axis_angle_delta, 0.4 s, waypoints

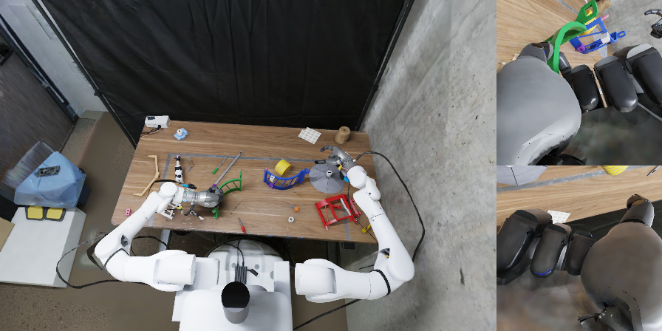R 604 -340 264, 14 50 -85, -89 44 11, 71, tips -81 -124 231, -79 -209 231, -31 -138 134, -12 -143 127, 7 -146 125. L 468 159 128, 87 -37 -34, -39 -92 0, 7, tips -47 161 216, -48 177 217, -18 147 127, 0 153 117, 17 159 112. Camera -125 -11 1378, 51 2 -86, 5 -100 1

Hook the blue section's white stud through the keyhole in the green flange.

right position: -1.0 4.3 -1.0; rotation: -0.93 0.20 0.30 12.0; gripper: 3.1; thumb: 0.9 -2.0 -0.1; index: 0.9 2.6 0.0
left position: 4.0 -2.4 3.6; rotation: -0.16 -0.20 0.97 4.9; gripper: 0.0; thumb: 0.0 0.0 0.0; index: 0.0 0.0 0.0
